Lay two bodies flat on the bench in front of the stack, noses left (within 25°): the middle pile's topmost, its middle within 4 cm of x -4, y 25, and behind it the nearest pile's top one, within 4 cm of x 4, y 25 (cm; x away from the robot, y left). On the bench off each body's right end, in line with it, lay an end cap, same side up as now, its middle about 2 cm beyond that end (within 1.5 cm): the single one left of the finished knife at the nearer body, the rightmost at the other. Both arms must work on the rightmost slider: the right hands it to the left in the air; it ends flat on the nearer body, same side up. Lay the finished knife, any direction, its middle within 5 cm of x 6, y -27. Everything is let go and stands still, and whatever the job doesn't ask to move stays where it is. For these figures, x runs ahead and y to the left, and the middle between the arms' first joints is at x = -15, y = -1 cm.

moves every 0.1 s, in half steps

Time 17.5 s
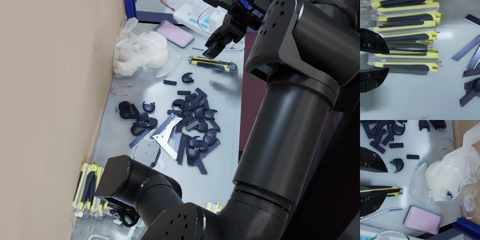C556 R519760484451587511522500598033e601656528 L480771358506598520596500471025e517651296

L502470499
L499462498
L494460501
L496476499
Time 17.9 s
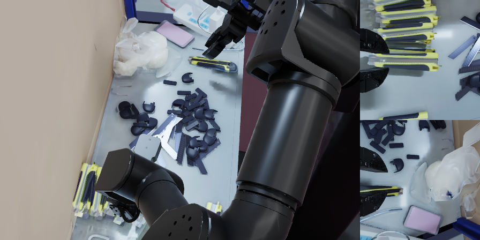C556 R519760484451587511522500598033e601656528 L480765358506598520596500471025e517648294

L496490501
L496498499
L496498499
L496498499
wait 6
L516500491500498500490
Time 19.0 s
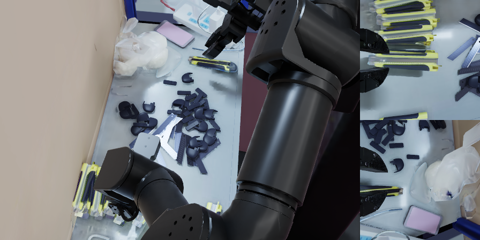C556 R519760484451587511522500598033e601656528 L480764358505598520596501471025e518647294

L533502483500496500490
L565508466499492498490
L588512457499490498490
L588530459499492496490
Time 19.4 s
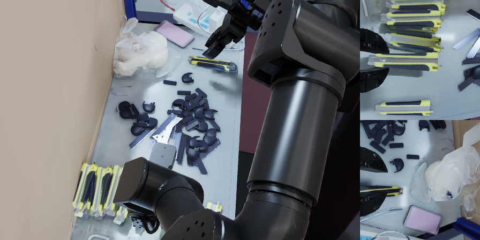C556 R519760484451587511522500598033e601656528 L490765351503598520597501477025e522643290

L573548468501494496490
L543558483
L525560491
L508544502
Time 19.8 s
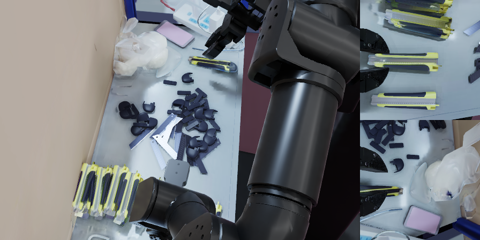C556 R519760484451587511522500598033e601656528 L497776348504598521598501480025e523646291

L509532498
L506516499
L508508502
L506504501
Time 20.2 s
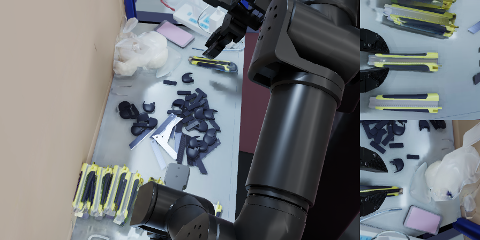C556 R519760484451587511522500598033e601656528 L497778348504598520598500480025e523648292

L506502501
L508502502
L508502502
L508502502
L506502501
L506502501
L506500501
L506500501
L504502501
hold
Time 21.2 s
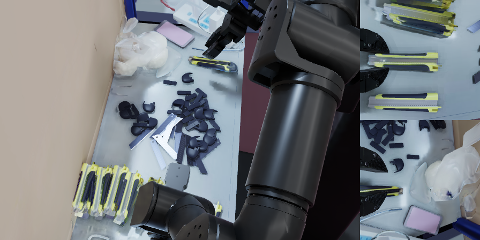C556 R519760484451587511522500598033e601656528 L497778348504598520598500480025e523648292

hold
L504500501
L504500501
L504500501
L504500501
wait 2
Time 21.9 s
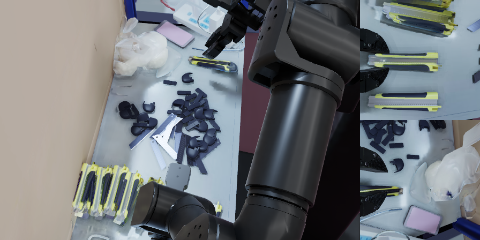C556 R519760484451587511522500598033e601656527 L498778348504598521598500479025e523648292

hold
hold
R481504492500498498500 L500500500500500500516
R462508485 L500500500500500500516
R426512473499498496500 L500484500500500500513
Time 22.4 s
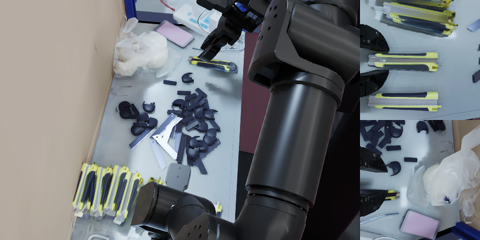C556 R515761482454588510520499598033e598661525 L498778348504598521598500479037e523647291

R404518461497496493500 L500466500500500500505
R384512459497496495500 L497440512502494500500
R388514462499496496500 L492420527506490501500
R411510469 L490424559515480499496
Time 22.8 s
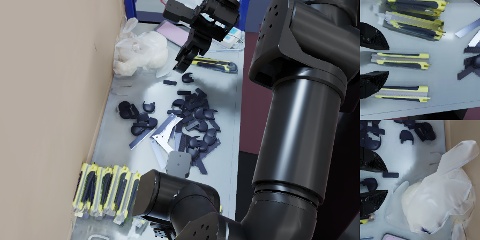C556 R495765474457590507517500599033e586676516 L499766352504597524599499485039e524641289

R437508477499500498500 L491438584523468499500
R474506490 L494450589524466501493
R490500500 L498458580520470501495
R501502502 L501470560514478501495
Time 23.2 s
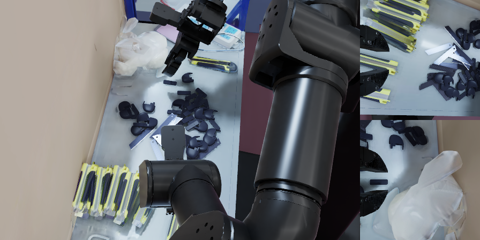C556 R490765471458591507517501599033e580679513 L498757368497592539600500508033e525639288

L498480545512484503500
L499490520506492499500
L500496508
L495498503
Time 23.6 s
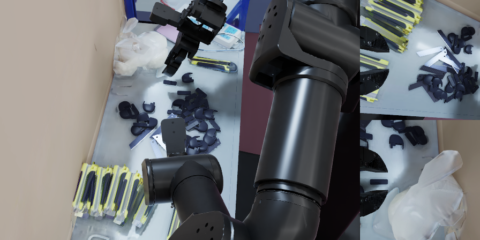C556 R490765471458591507517501599033e580680513 L499755372495591542599500513031e525639288

L496500501
L496500501
L496500501
L498498501
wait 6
R493514503499498494500
R489530504499498487500
R477542503497500485494
R473550502496500481494
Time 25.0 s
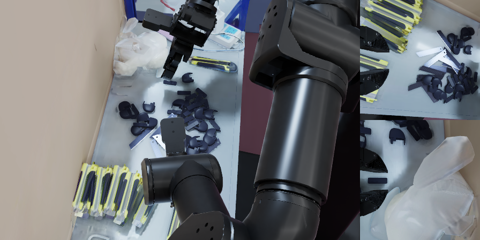C556 R488773472468595505516500599030e574681511 L498755372495591542599500513031e524639288

R479540501497500487495
R485526501
R498524500
R499522498
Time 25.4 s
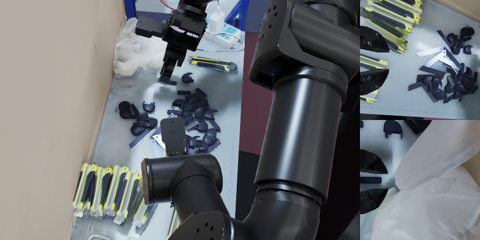C556 R486779473472596505516500599027e569683508 L498755372495591542599500513031e524639288

R499512498500500500473
R499502496500500500473
R497498495500500502482
R497500497500500502491
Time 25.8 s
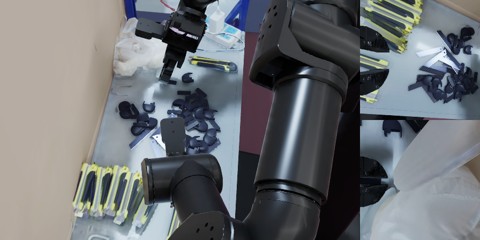C556 R486779473471596505516500599010e569683508 L498755372495591542599500513031e524639288

R499500496500500500491
R501500496498500500491
R505482495
R511462496
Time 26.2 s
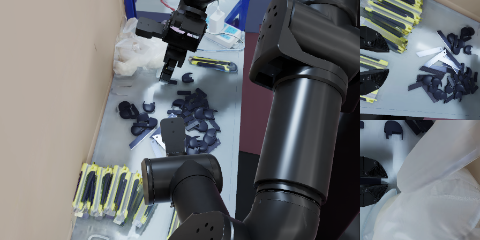C556 R487777472472596504516500599010e569683508 L498755372495591542599500513031e524639288

R513454497
R513456497
R507476497
R502492500
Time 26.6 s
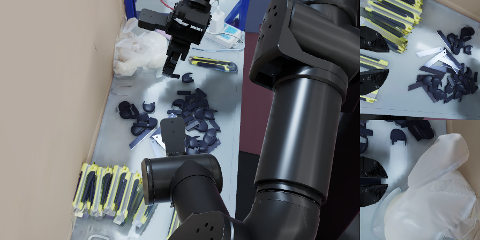C556 R489771472471596504516500599010e572682511 L498755372495591542599500513031e524639288

hold
hold
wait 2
R503490486501510496491 L499500522504494501500
R508482473500520492491 L500500545506488501500
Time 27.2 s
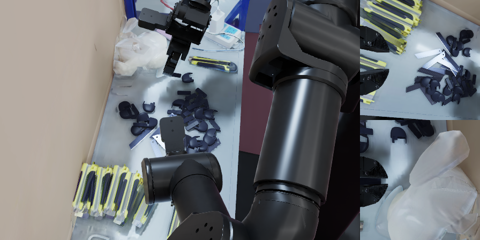C556 R490770473473596507519499598010e572682510 L498755373493590542599500515031e524640288

R507476442493534488491 L505500583514482503500
R507474432491546484491 L506500608518474504500
R505478417488550483491 L510500625520470503500
R503482415488550483491 L509500631521470505500
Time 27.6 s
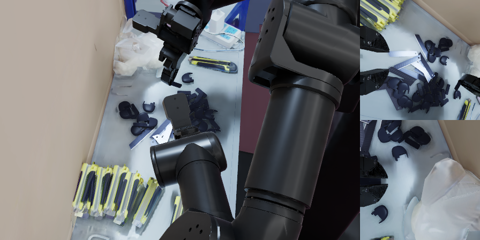C556 R491765458487599508551499586010e570689496 L497754397479584551593501536031e523655296

R501488416486550482491 L509502631521468507500
R497490415483548484491e427484524 L511502632519468506500e540610569
R494492439490534490491e423476542 L512502626519470506500e552606576
R493494461497522493492 L510502615517470506500
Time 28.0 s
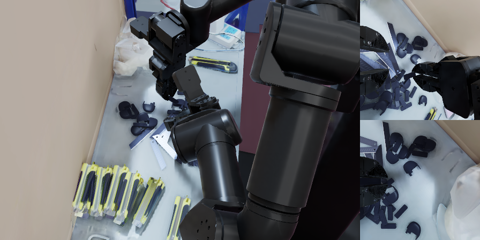C556 R491763444499600500575501566010e561689495 L497754422462575555583501556031e529674309

R497498477499510496491 L509504584511478505500
R498500491 L508502563509484504500
L508506528504492501500
Re491494510 L512504511
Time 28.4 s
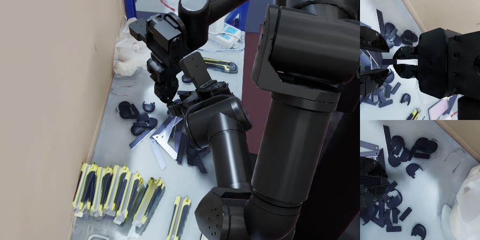C556 R491763442500600500577500564010e558688495 L498754433455571554577500564031e534683318

Re491494510 L504504499
hold
hold
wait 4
L493512515
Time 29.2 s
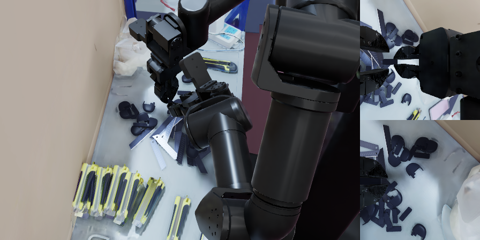C556 R491763442500600500577500564010e557687496 L498755433455571554577500564031e534683319

L485524527
L481522528
L483520521
L489510512500500502470
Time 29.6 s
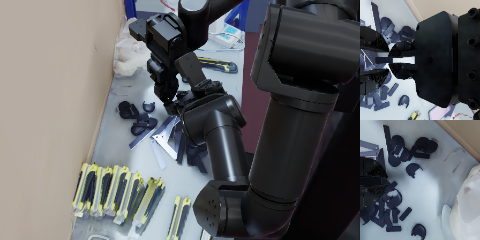C556 R491763442500600500577500564010e557687496 L495759437455571554577500564027e533686324

L495502505500500502470
L498500501502500500479
L500500502502500500492
L500498500500500500492
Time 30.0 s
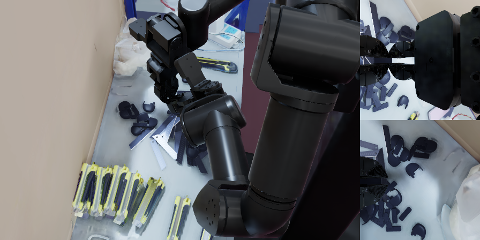C556 R491763442500600500577500564010e557687496 L495759438455571555577500564010e533686324

L500498500500500500492
hold
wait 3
R500500500500500500519
R500500500500500500519
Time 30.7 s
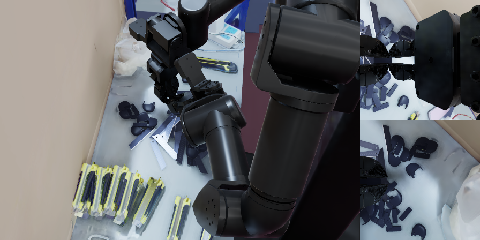C556 R491763442500600500577500564016e557687496 L495759438455571555577500564010e533686324

R500500500500500500516
R500500500500500500507
hold
hold
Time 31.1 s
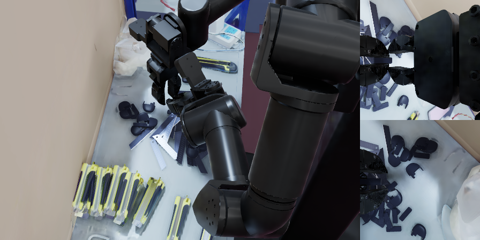C556 R491763442500600500577500564028e556687496 L495759438455571555577500564010e533685323

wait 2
R491492510500494500500 L512498482
R481484522500488502500 L527496463500502500492
R473486529503468503505 L542502424500516500492
R474494523503450503505e444458547 L549504396502530500492
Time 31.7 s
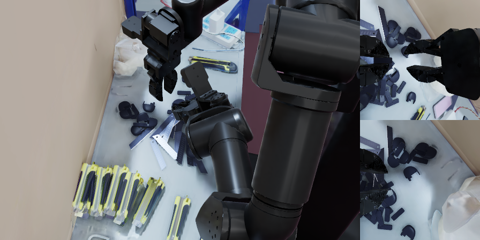C556 R488761444500600499564501577030e553684500 L500758428459569559582500557010e533679313

R478500517503442503506e436452545 L542510372501538502492
R479502522505440505500 L542508370503544503492
R482504514503440505505 L539512365503544503492
R484506515503442503500 L538514361503544503492e508412440
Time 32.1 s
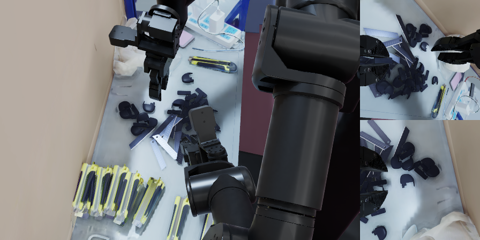C556 R485761445497600499525501597035e542676506 L508759403478565573596500529010e532659295

R484506515503442503505 L538516361504544501492e510428455
R483504512503442505500e445460506 L534516360502542500492
R484504509503440505505e448460502 L530516359501542502492
R483504510503440505500 L530514361504542501492
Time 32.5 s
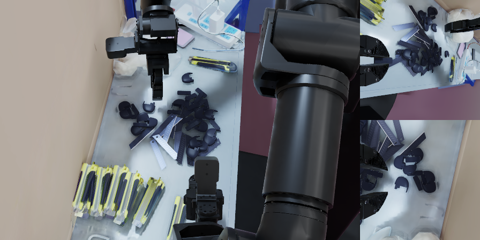C556 R483763446494600498482501598040e532669506 L516760376503562579600500496010e532649290

R484504509501442504505 L531522367502540500492
R483504510501442504500 L525530374502538500492
R484504509499440504500 L514550423500522500492
R484502507499440504500 L500568465498506501492
